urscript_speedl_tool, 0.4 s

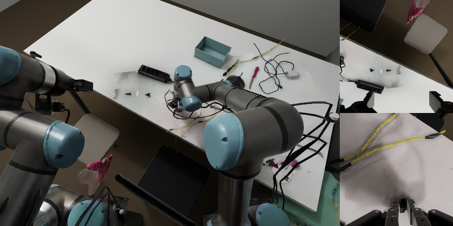R 68 938 546, 0 100 0, -100 0 -5, 18. L -300 526 383, 2 88 48, -100 1 3, 88. Camera 952, 1 87 49, 100 -2 0

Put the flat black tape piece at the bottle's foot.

speedl(in_tool([0.000, 0.001, 0.004, -0.01, 0.02, 0.00]), a=5) # right
rq_move(228) # right
speedl(in_tool([0.000, 0.000, 0.000, 0.00, 0.00, 0.00]), a=5) # left
rq_move(0) # left
